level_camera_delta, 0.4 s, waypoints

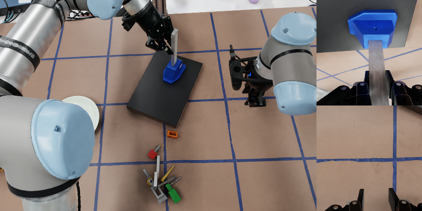R 255 659 321, 0 100 2, -1 -2 100, 40. L 12 631 505, 54 79 -29, 48 -1 88, 26. Camera 808, -5 91 41, 100 5 0

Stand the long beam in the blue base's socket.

R500500500500500500499 L500507501500500500474
